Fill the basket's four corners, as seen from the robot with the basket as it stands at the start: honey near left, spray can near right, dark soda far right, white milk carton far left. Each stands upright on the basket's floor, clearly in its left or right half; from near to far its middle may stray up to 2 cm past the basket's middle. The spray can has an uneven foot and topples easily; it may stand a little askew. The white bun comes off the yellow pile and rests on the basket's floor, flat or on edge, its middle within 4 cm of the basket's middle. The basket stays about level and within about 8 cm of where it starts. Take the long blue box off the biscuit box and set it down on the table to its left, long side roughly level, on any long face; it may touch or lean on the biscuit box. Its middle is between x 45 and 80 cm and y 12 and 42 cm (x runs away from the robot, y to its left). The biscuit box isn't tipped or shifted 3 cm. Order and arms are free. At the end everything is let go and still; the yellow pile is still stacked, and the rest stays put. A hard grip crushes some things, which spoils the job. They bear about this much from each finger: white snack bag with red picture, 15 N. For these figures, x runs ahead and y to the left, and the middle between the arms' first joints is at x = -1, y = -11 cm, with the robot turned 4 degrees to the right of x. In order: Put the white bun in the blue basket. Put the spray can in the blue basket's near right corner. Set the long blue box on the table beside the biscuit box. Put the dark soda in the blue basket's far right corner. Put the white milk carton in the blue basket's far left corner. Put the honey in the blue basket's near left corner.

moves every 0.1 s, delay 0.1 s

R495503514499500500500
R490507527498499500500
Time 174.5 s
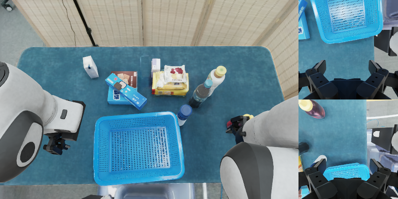C569 R562641265499600498492498400085e555553150 L440642276499600497489496401085e431553161

R485510540496499500500
R486511535496499501500
R484513540495500501500
R483513543495500501500
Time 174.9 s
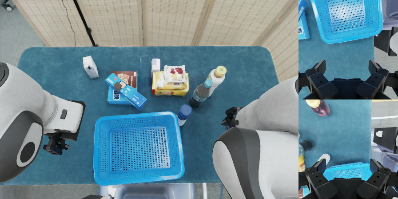C569 R560642273500600496494496400085e555550158 L440642276499600497489496401085e431553161

R481513548495501501500
R484511539495501501500
R483512541495501501500
R483513543495500501500
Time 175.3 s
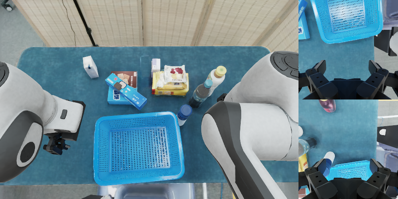C569 R556645283500600493495493400085e556546173 L440642276499600497489496401085e431553161

R481513547495500501500
R484511538496501501500
R483512540496501501500
R483512542495501501500
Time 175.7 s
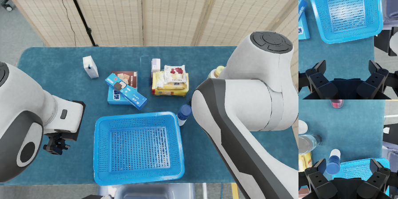C569 R552647294500599490496490401085e556545187 L440642276499600497489496401085e431553161

R481512546495500501500
R484510536495500501500
R484512537494500501500
R484512539494500500500
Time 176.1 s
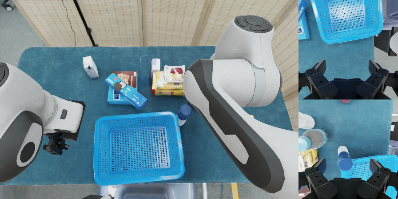C569 R549649304499599488497488401085e556546198 L440642276499600497489496401085e431553161

R483512544494500500500
R486510535494501500500
R486511537494501499500
R486512539494500499500
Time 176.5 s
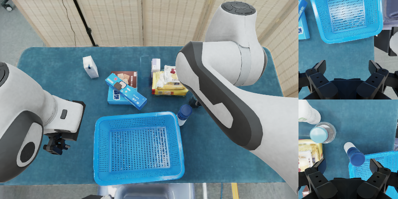C569 R544652315498599484498484401085e556550212 L440642276499600497489496401085e431553161

R485513545494500499500
R488511536495500499500
R488513538494500498500
R487514540494500498500
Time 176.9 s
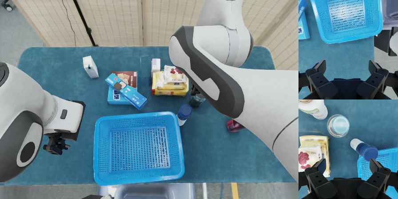C569 R540655325497598481498481402085e555556224 L440642276499600497489496401085e431553161

R485515545494499498500
R488513536495500498500
R488516538495500498500
R488519539495500498500
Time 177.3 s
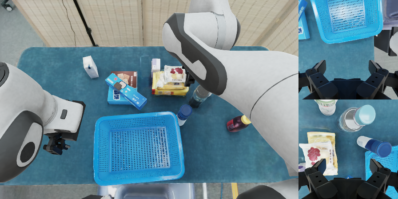C569 R536658335498597477499477403085e554563235 L440642276499600497489496401085e431553161

R488519541495500498500
R489517536495500498500
R491520531496500498500
R493520525496500498500
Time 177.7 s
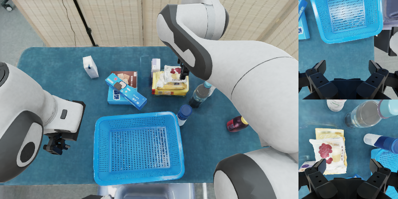C569 R533662343498597474500474403085e552572244 L440642276499600497489496401085e431553161

R495519521496500498500
R496517517497500498500
R497515515
R498512512
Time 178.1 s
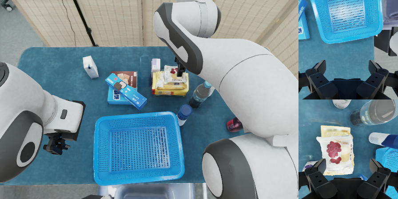C569 R531667349499596472501472404085e551581251 L440642276499600497489496401085e431553161

R498510510498500498500
R498509509
R498509508
R498510508498500498500
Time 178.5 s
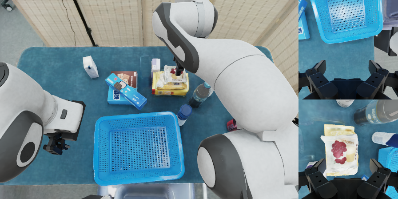C569 R531670352499596471501471404085e550586254 L440642276499600497489496401085e431553161

R499508506
R500506504
R501504503
R501502501
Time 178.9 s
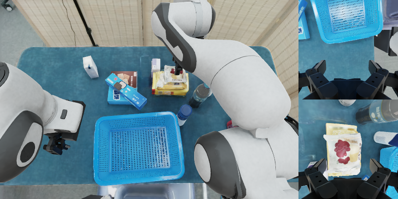C569 R530672353499595470501470405085e550589256 L440642276499600497489496401085e431553161

R501502501
R501502500
R500502500
R500502500
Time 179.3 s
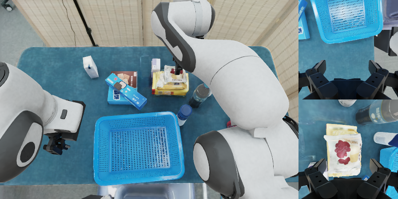C569 R530672354500595470501470405085e550590257 L440642276499600497489496401085e431553161

hold
hold
hold
hold
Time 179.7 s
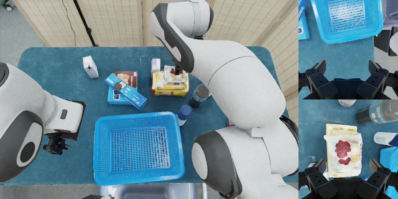C569 R530672354501595469500469405085e549591257 L440642276499600497489496401085e431553161

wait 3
R502509501
R503518503500499501500
R503526503
R502531504
R501526504
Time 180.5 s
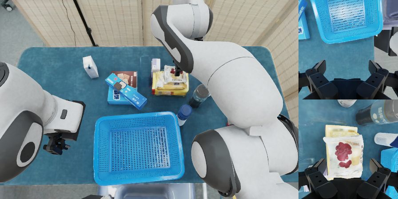C569 R531676353501595468500468405085e549593258 L440642276499600497489496401085e431553161

R500518503
R500509499
R500503496
R500501491
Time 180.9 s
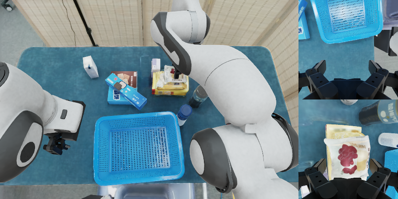C569 R531681354501595468500468405085e549595259 L440642276499600497489496401085e431553161

R501500486
R501499484
R501497484
R501497486
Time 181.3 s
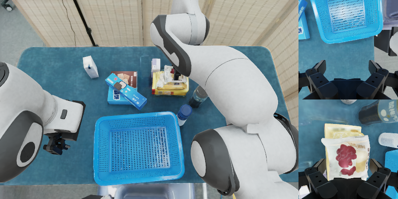C569 R531683353501595468500468405085e549593258 L440642276499600497489496401085e431553161

R502497489
R502499491503499501500
R502500492504499501500
R502501492505499501500
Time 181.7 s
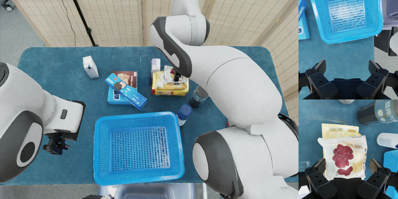C569 R530682351501595469500469405085e549590257 L440642276499600497489496401085e431553161

R502502491505499501500
R502502491505499501500
R503501491505499501500
R503501491506499501500
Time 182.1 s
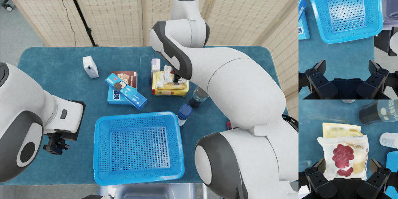C569 R530684351501596472501472404085e550587255 L440642276499600497489496401085e431553161

R503501491506499501500
R503501490506499501500
R503501489506499500500
R503501489506499500500
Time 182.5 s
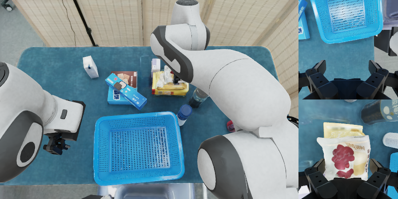C569 R530685351500597477501477403085e550584253 L440642276499600497489496401085e431553161

R503501489506499500500
R503501490506500500500
R503501490506500500500
R503501490507500500500
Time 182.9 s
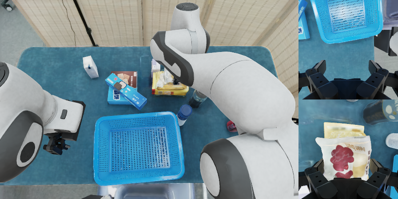C569 R530686350501598481501481402085e550581252 L440642276499600497489496401085e431553161

R502500490507500500500
R502499490507500500500
R502498490507500500500
R503497491508500500500
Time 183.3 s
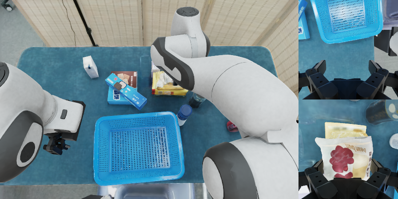C569 R530687350501599486502486401085e550579250 L440642276499600497489496401085e431553161

R503497491509500500500
R503497492510500500500
R503497492510501500500
R503496491508501500500
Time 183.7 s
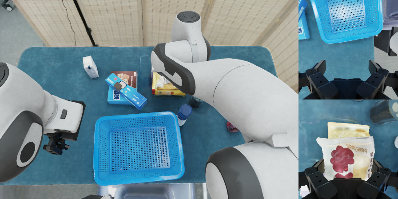C569 R530687351500600494502494400085e551575247 L440642276499600497489496401085e431553161

R503496490505500500500
R502497490503500500500
R502497491
R502497492
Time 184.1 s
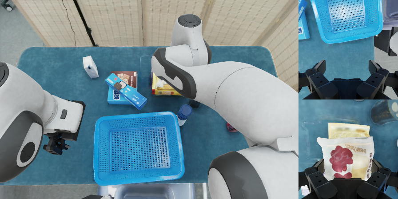C569 R530687351500600498502498400085e551573246 L440642276499600497489496401085e431553161

R502498492
R502499492
R501501494
R501502497
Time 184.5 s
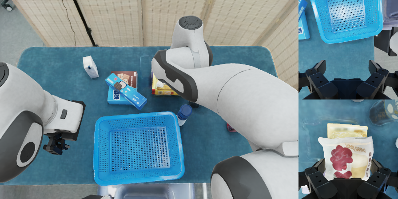C569 R531686350500600500502500400085e551571244 L440642276499600497489496401085e431553161

R501502500
R500502501
R500501502
R499501502
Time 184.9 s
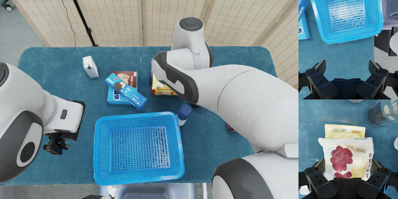C569 R531686348500600500501500400085e551571243 L440642276499600497489496401085e431553161

R499501502
R499501502
R499501502
R499501502
R499501502
R499501502500500500495
R499501502500500500495
R499501502
R499501502
R499502502
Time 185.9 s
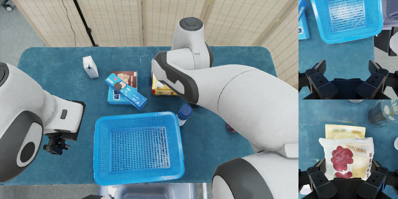C569 R531686348500600500502500400080e551571243 L440642276499600497489496401085e431553161

R499501502
R499501502
hold
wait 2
R500480499
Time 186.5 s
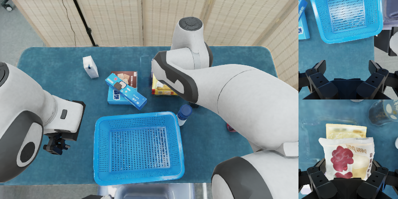C569 R531686349500600500501500400080e551571244 L440642276499600497489496401085e431553161

R500460499
R501461498
R501467496
R502479493
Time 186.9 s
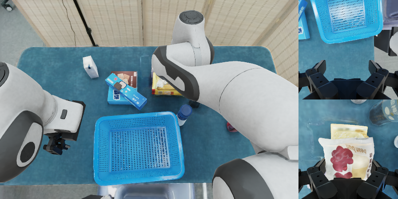C569 R531680351500600501501501400080e551570243 L440642276499600497489496401085e431553161

R502490491
R501494491
R501495491
R501495492
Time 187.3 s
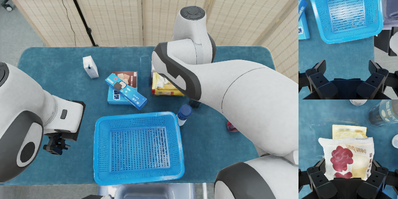C569 R531678351501600501501501400080e551569242 L440642276499600497489496401085e431553161

R501495493
R500495494
R500497495
R499499497
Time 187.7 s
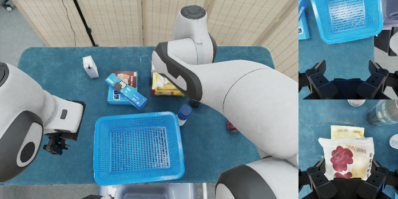C569 R531676349501600500501500400080e551568241 L440642276499600497489496401085e431553161

hold
hold
R499501501
R500501502
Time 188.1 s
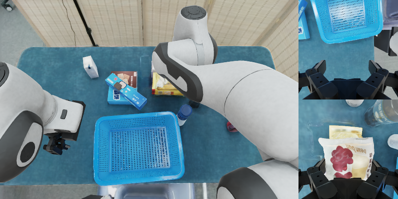C569 R531676348501600499501499400080e551567240 L440642276499600497489496401085e431553161

R500501502
R500501502
R500501502
R500501502
R500501502
R489501492
R479502481
R469502471
R475501474
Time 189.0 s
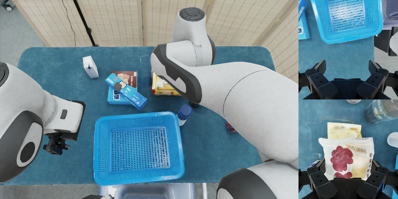C569 R528677346500600499502499400080e551567239 L440642276499600497489496401085e431553161

R474499470
R474498468
R471499464501501499500
R478498471
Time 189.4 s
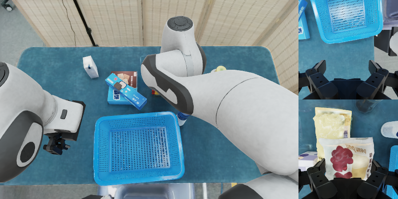C569 R519678339500600499503499400080e549564235 L440642276499600497489496401085e431553161

R478498469
R478499468
R474499463
R480499471
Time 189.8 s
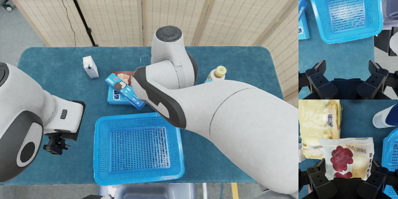C569 R512678330500600498504498400080e547561231 L440642276499600497489496401085e431553161

R480499468
R481498466
R479499461502501500500
R484498469
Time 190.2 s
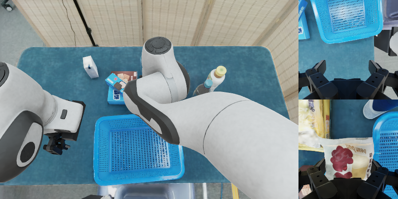C569 R505679321500600498504498400080e546558226 L440642276499600497489496401085e431553161

R485498465
R486498462
R484499457
R487498466
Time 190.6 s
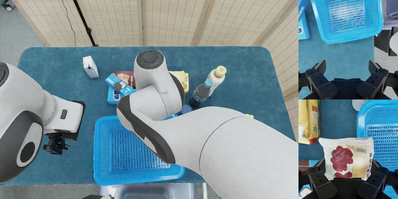C569 R500680311499600499505499400080e545555221 L440642276499600497489496401085e431553161

R488498464
R489498461
R489498456
R492498465
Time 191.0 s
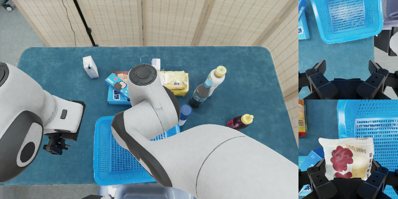C569 R496680300500600499505499400080e545552215 L440642276499600497489496401085e431553161

R492500463502501499500
R492502462
R491506456
R490514456
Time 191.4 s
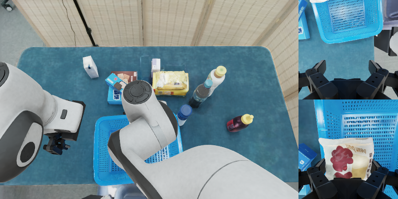C569 R493682289500600499505499400080e545550209 L440642276499600497489496401085e431553161

R491521457
R492526461501501501500
R494533470
R495539478
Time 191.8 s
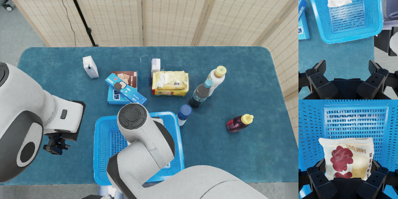C569 R491688277500600499506499400080e544550207 L440642276499600497489496401085e431553161

R494542486
R494536493
R494534498
R494530502
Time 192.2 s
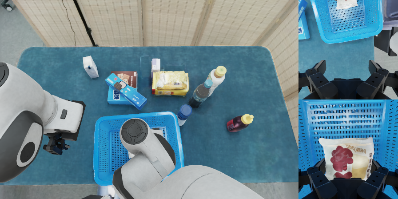C569 R491698271499600499505499400080e542551211 L440642276499600497489496401085e431553161

R495527504
R495524504
R494521505
R494518505
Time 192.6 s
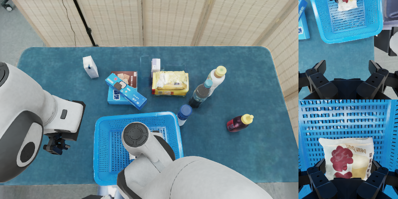C569 R491705270499600499505499400080e540554217 L440642276499600497489496401085e431553161

R493515506
R493514507
R493514507
R493514507
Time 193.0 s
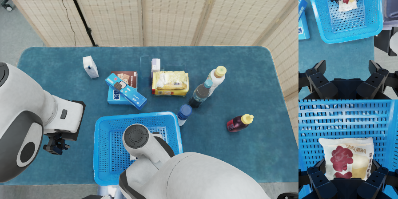C569 R491708270499600499505499400080e538556219 L440642276499600497489496401085e431553161

R493512507
R493509507
R494507507
R494505507
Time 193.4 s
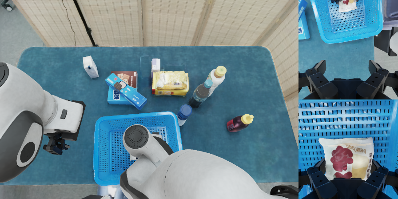C569 R491711270499600499505499400080e537557221 L440642276499600497489496401085e431553161

R494504507
R494504506
R496504504
R498503502
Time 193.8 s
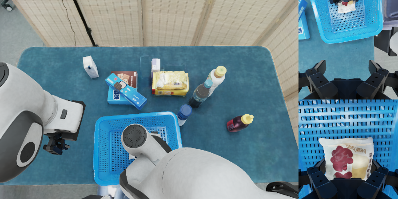C569 R490711271500600500505500400080e536558222 L440642276499600497489496401085e431553161

hold
hold
R501498499
R501498499
